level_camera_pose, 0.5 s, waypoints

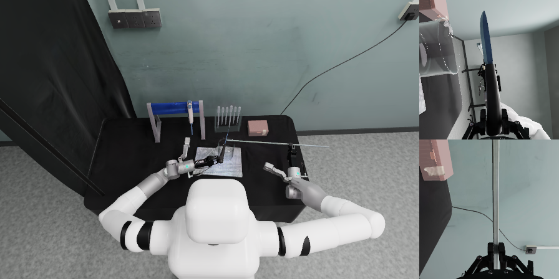R 415 1050 633, 7 0 100, 1 -100 0, 8. L 49 1038 551, 97 -1 24, 1 -99 -10, 23. Camera 1222, 0 84 54, 100 0 0
R604762408507500600501400500008 L512759388597499524501401490023

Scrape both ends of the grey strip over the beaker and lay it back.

R604762408507499600501400499000 L508751388597499525501401490013
